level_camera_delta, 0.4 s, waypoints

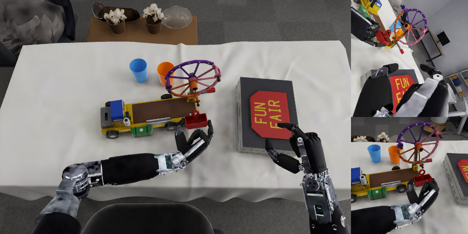R 257 571 214, -60 22 77, 37 -77 52, 44, tips 28 8 145, 17 73 142, 2 26 75, -14 30 76, -32 34 79. L 67 699 303, 13 1 99, 98 -13 -13, 73, tips -16 0 142, -7 95 137, 6 33 70, 22 35 69, 39 39 69. Camera 772, 0 91 42, 100 0 0

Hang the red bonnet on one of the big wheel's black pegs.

R500500500500500500506t500501500i500500500m500500500 L505503509501499504454t500500500
